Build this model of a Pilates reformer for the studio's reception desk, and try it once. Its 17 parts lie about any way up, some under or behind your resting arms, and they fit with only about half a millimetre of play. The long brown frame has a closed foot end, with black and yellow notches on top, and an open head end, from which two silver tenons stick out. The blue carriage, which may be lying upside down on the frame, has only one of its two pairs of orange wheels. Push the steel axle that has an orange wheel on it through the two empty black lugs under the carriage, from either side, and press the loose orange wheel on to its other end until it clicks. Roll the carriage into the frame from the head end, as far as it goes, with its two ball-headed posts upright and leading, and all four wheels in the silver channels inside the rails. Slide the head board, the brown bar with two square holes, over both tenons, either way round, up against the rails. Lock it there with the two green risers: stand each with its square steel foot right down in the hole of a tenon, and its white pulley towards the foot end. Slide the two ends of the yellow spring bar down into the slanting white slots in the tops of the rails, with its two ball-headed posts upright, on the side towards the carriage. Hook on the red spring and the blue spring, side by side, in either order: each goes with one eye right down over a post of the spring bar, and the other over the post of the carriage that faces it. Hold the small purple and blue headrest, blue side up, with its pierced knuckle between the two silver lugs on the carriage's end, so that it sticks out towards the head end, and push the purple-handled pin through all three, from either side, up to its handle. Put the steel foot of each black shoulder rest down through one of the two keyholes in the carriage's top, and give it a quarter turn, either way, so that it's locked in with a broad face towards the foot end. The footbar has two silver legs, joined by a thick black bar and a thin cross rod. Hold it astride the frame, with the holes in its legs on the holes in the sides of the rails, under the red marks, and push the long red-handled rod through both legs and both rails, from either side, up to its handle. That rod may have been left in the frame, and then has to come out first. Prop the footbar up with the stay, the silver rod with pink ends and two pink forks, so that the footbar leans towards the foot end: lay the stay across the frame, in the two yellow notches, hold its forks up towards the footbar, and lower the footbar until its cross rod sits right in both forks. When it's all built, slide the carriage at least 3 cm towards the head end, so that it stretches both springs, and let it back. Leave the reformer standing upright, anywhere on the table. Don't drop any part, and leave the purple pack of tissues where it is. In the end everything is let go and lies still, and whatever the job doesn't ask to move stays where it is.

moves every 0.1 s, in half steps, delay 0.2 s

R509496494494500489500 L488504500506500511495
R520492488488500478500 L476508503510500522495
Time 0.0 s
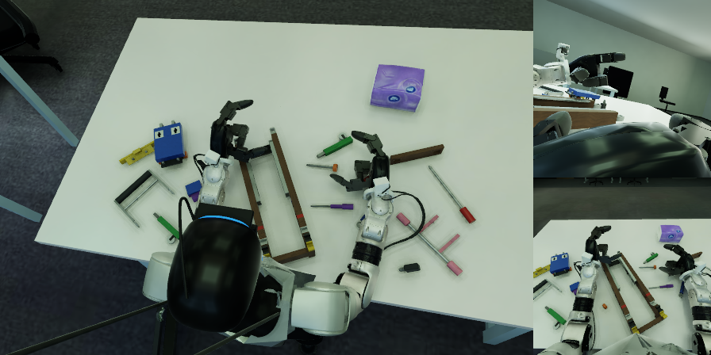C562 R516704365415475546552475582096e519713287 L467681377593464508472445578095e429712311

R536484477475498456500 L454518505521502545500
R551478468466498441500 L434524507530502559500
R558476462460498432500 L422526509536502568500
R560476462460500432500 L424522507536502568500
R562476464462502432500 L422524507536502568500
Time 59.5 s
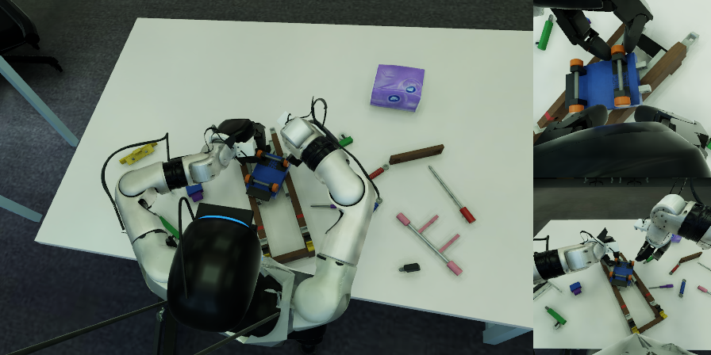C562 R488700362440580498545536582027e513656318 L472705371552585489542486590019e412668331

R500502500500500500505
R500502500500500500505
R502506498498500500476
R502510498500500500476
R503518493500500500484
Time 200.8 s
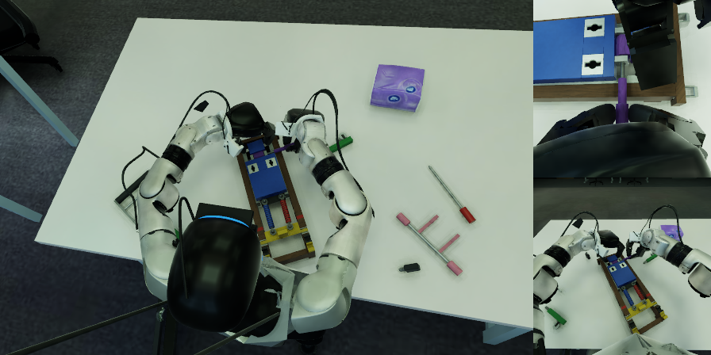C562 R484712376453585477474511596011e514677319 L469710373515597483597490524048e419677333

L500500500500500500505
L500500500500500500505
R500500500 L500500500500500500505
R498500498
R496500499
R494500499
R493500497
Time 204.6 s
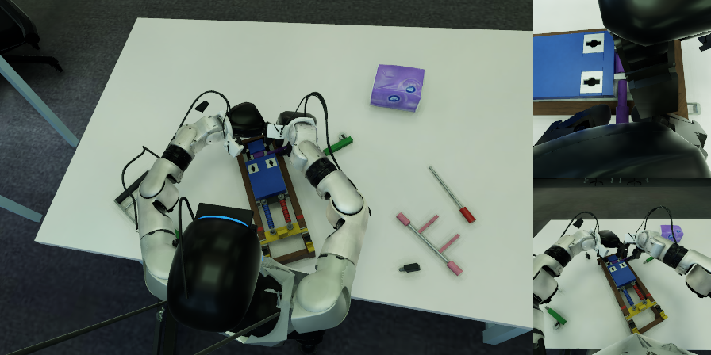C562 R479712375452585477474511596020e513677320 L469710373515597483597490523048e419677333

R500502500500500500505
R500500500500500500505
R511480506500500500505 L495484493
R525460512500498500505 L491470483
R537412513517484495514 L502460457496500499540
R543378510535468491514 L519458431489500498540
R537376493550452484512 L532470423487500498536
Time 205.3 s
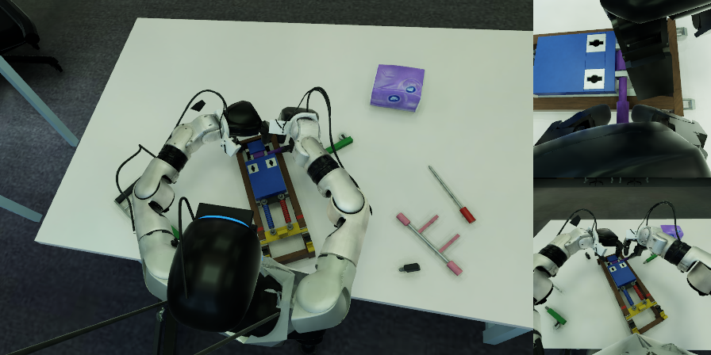C562 R482708376453585477473510596021e514675319 L467707372514598483597490524052e416676333

R520392478554440483509 L539480425487498498524
R508418458553434482507 L530492445490498500516
R497434443552430482506 L521494461492498500511
R495458423547428481506 L509496482496498501508
R495478409541428482506 L503498493498498500507
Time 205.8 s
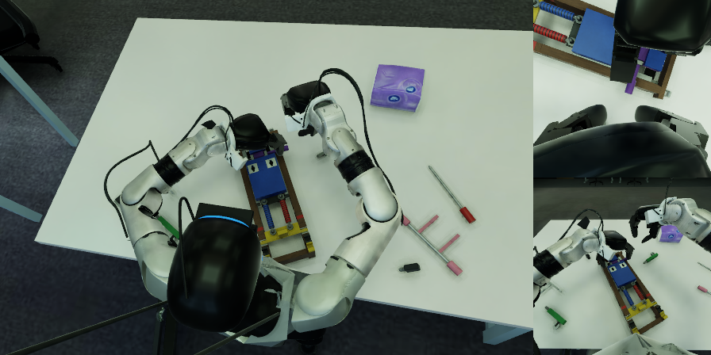C562 R491685373469595495440484579028e527667313 L473702358514596475597493525086e410676330

R489502388535422481505 L498500500500498500506
R483520371528416478505 L498500500502498498505
R485544360520418478505 L500500500502500498505
R491556359512424479505
R496574362505430483505e527524440
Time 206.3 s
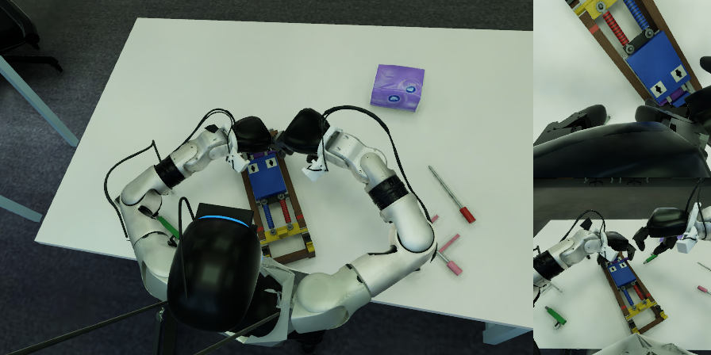C562 R491686348485599509404484524029e539667298 L474702356514596474596493526089e410676330

R501582367499436484505e520526445
R503576391497448486505
R505566411498458488505
R502550436497470493505
R503536455495480497505
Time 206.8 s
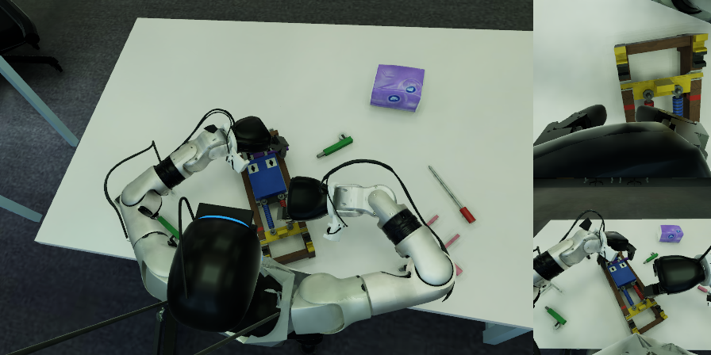C562 R492703322495600505402496481029e544671287 L474702356515595474596492526089e410677330

R499518476496492501505
R500508488496498501505
R499502494496500503505
R499500496496502503505
R499502496496502503505
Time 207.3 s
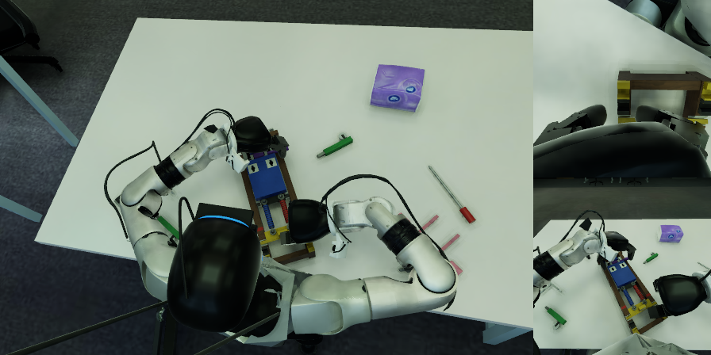C562 R493708316498600504404499472029e545672284 L474702356515595474596492526089e410677330

R499500496496502503505
R497500496496502503505
R497498496496502503505
R497498496496500503505
R500500498498500502505
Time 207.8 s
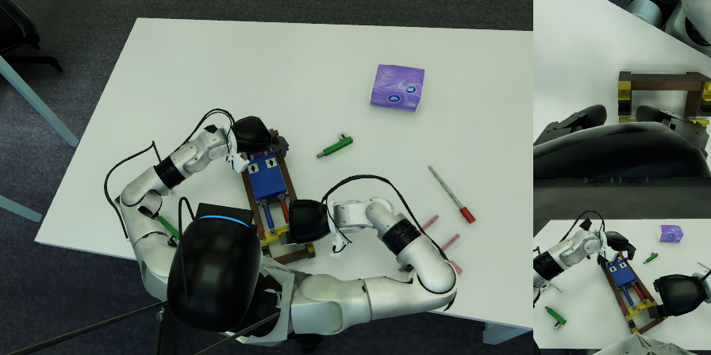C562 R493708316498600503404499473029e545672284 L474702356515595474596492526089e410677330

R500502498498500500505
R500500500500500500505
R500500500500500500505
R500500502500500500505
R500506502500500500505 L500506500
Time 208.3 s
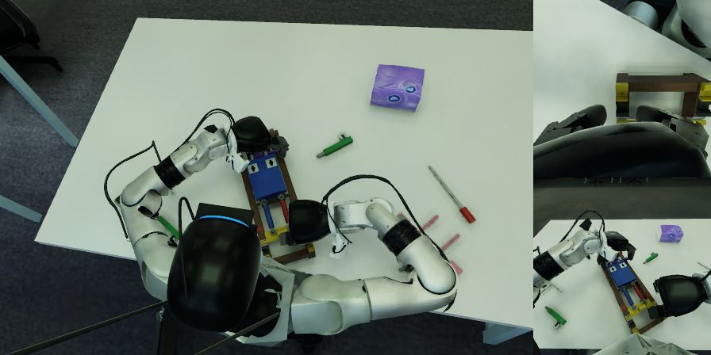C562 R493708316497600502404497473029e545673284 L474702356515595474596492526089e410677330

R500514500500500500505 L500512500
R500526500500500500505 L500524498
R500530502502500498505 L499528496
R500528502502500498505 L501528496
R502520502502500498505 L501518496
R502520502502500500505 L501516496
R502520502502500500505 L499516496
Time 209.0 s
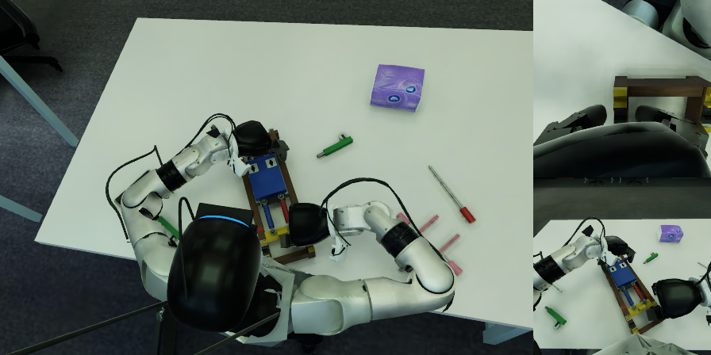C562 R493712316497600502404497473029e545675284 L474706356515595474596491526089e410679329

R500520502502500500505 L501518496
R500516502502500498505 L501516496
R502514502502500498505 L501514496498500502500
R502514500500500498505 L501514496
R502512500500500500505 L501510496
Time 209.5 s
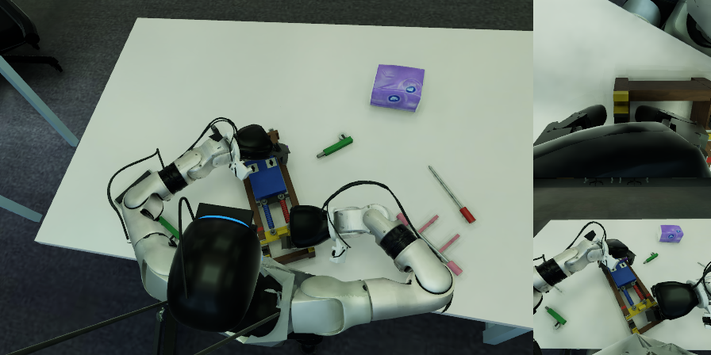C562 R493715316496600503404497473029e545677284 L474709356515595474596492526089e410680329

R500508500500500500505 L500506498
R500504500500500500468 L500504498500500502460
R500504500502500498468 L500502498500500502460
R500504500500500498480 L500502498500500502460
R500504500502500498489 L499502496500500500460
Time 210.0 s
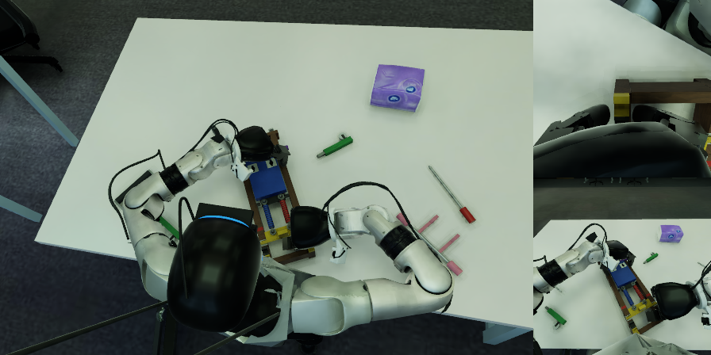C562 R493716316496600502404497473015e545678284 L474710356515595474596492527075e410681329

R500504500500500498489 L499502496500500500460
R500504500500500498489 L499502496498500500460
hold
hold
hold
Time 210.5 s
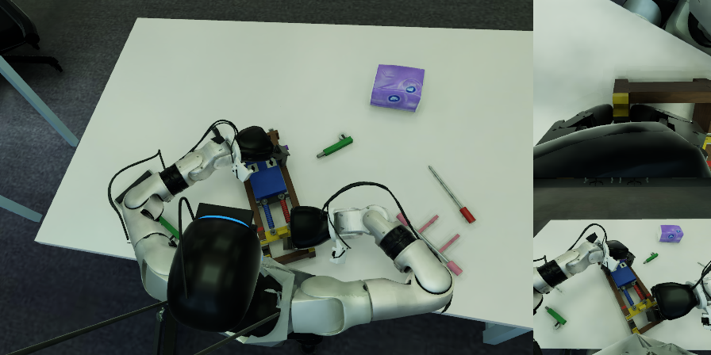C562 R493716316496600502404497473015e545677284 L474710356515596475596492527075e410681329

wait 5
R512504498500496500490 L507502495500498500490
R524504495500492500490 L513502491500494500490
R546502493502486498490 L527502481500488500490
R564502492501482496490 L538502474502484500490
R551504492499486496490 L529502480502488500490
R548504493499488496490 L527502483502490500490
R546504493501488496490 L527502483502492500490
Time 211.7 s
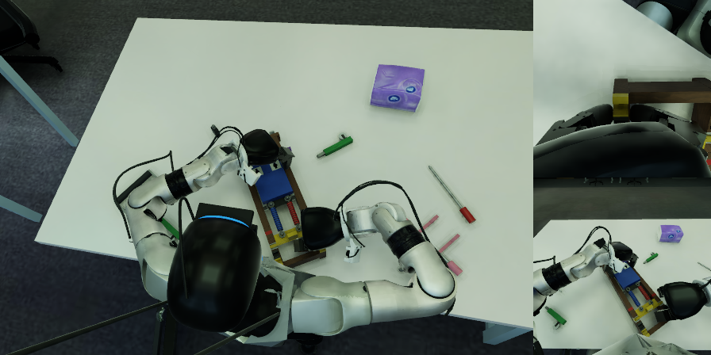C562 R500716315494600502406496465015e545676282 L479710353517596476593493536076e412682330

R549504492501488494490 L531500480502490500490
R540504494499492494490 L521500484502494498490
R534504496499494494490 L520500486502496498490
R530504496499494494490 L518500486502498498490
R530504496499494494490 L518502488502496500490
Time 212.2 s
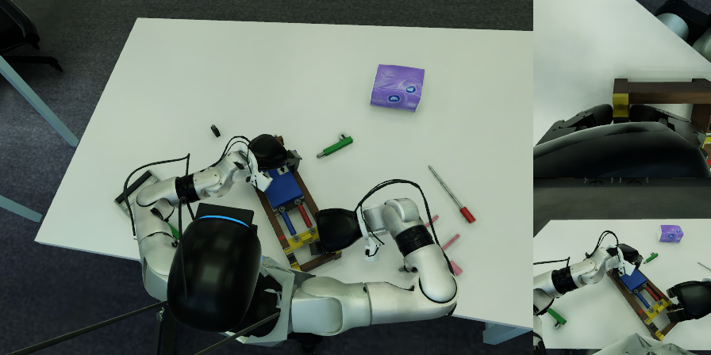C562 R506716314494600503409496458015e545675281 L483710351518596477590493542076e415684331

R528504497499496494490 L516500489
R526504497499496494490 L515502491502498500490
R526504497499496494490 L514500489502498500490
R526504497499496494490 L516500489
R522504496e501484496 L513500491
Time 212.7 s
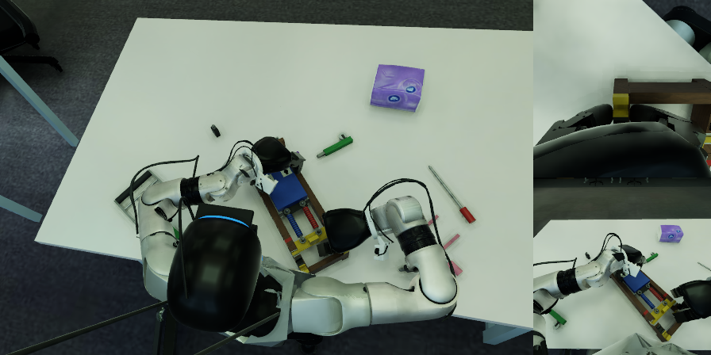C562 R510716314493600503412495454015e545675281 L485710349519596478588493546076e417684331

R516504497499500494490e501484496 L509500492
R511504496 L507500495
R510504498 L505500495
R510504498 L505500495
R510504498 L505500495
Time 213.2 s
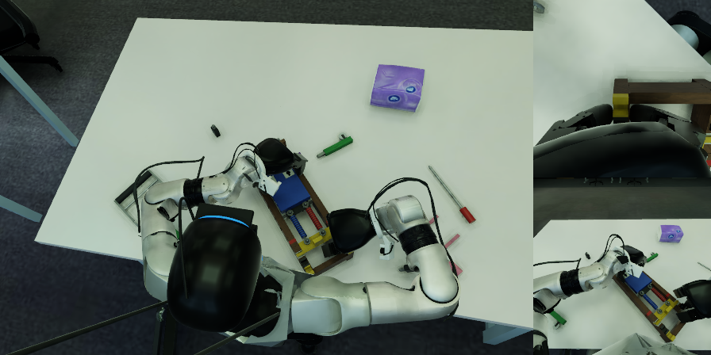C562 R512716313494600503412496452015e545673281 L486710349520595478588493547076e419685332

R508504498 L506500497
R508504498 L504500497
R506504499 L504500497
R506504499
R506504499499502496524 L504500497500500500522
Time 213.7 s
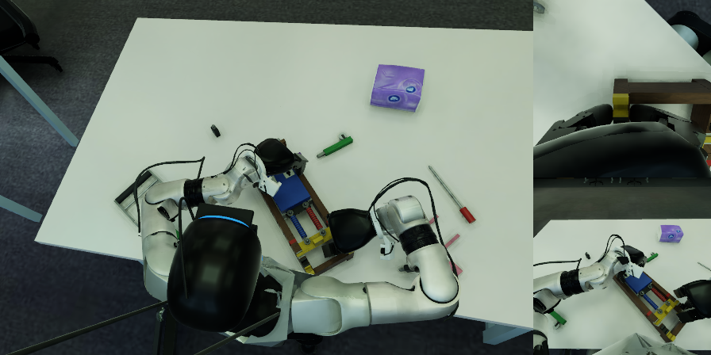C562 R512716313493600503412495452015e545673281 L487710349519596478588493547076e419685332

R506504499499502496524 L504500497500500500522
R506502499499502496519 L504500497500500500519
R500502500500500500512 L500494508504498497512
R498500498498500500509 L498494511504496497509
R498500498498500500507 L500494508504496497507
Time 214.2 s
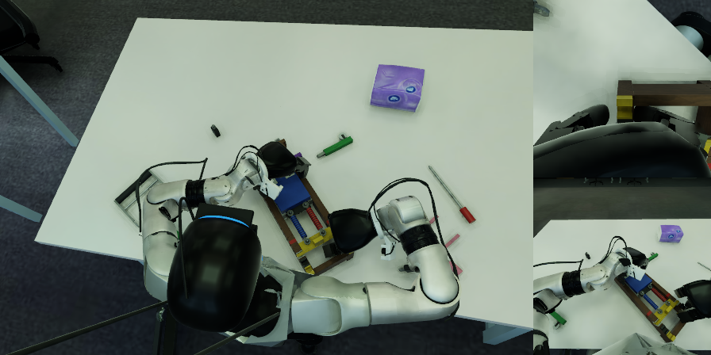C562 R513717314496600503412498453024e545673281 L487711346518596476589495545085e419685332

R498500498498498502506 L499496506502498498505
R498500498498498502506 L499498504502498498505
R498500498500500502506
R498500498500500500505
R498500498500500500505
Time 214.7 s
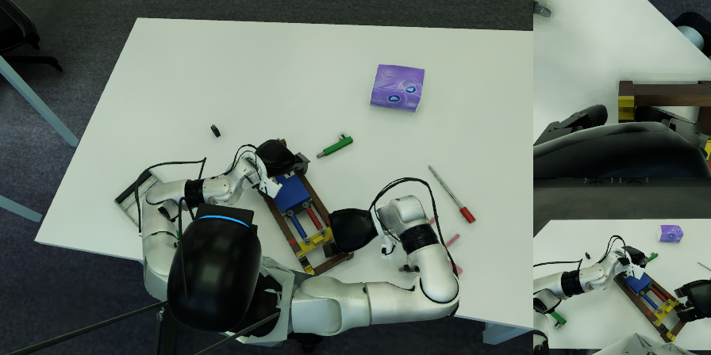C562 R514717314496600502412498453027e545673281 L487711348520595478588493546088e419685332

R498500498500500500505
R498498498500500502505
R500474498500500502505 L499474504
R500450498498500502505 L498450509
R521434494491528506505 L495436546497478484460
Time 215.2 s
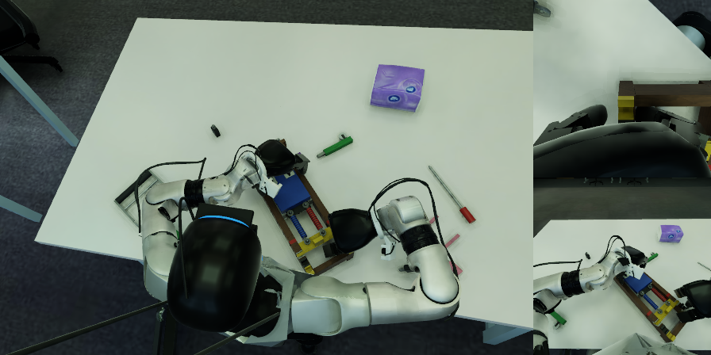C562 R514716314497600503411498454027e545671279 L487710348520596479588492547089e419685332

R541434492488556511505 L495436578496456466460
R555452491485576515505 L480448608495436454460
R554468494485580517505 L470458618495430452471
R557486497485582517505 L451474615494428456482
R561490498487582515505 L438480612492426459492
